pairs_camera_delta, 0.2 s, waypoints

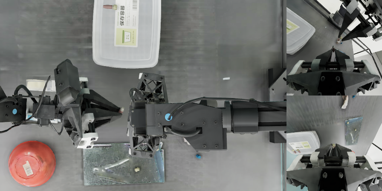R -2 37 701, -10 2 99, -14 99 -3, 11. L -59 38 743, 90 5 44, 23 80 -56, 7. Camera 859, 8 -1 -100

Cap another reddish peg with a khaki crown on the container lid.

R: position x=-43 y=+16 z=-3 rotation rx=-0.2 ry=-0.5 rz=-1.5 grip=-11 | L: position x=-1 y=+10 z=-3 rotation rx=+20.4 ry=+15.2 rz=+7.8 grip=-7
